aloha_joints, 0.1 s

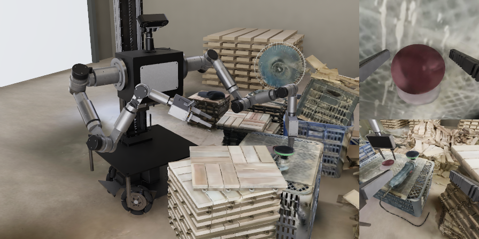R joints 146 -88 -119 -108 39 85 8, 520 18 631, 59 68 -43, 76 -66 0, 91. L joints -132 -82 91 -74 -5 113 -42, 595 510 401, 5 5 -100, 70 -71 0, 91. Torso joints 155. Base. Camera 1594 -917 1153, -76 55 -34, 59 81 0
[-2.298, -1.434, 1.596, -1.289, -0.083, 1.967, -0.741, 0.99, 2.543, -1.540, -2.079, -1.880, 0.679, 1.477, 0.139, 0.99, 0.155, 0.000, 0.000, 0.000]

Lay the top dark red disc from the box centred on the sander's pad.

[-2.290, -1.432, 1.593, -1.290, -0.083, 1.963, -0.737, 1.00, 2.543, -1.540, -2.079, -1.880, 0.679, 1.477, 0.139, 1.00, 0.155, 0.000, 0.000, 0.000]
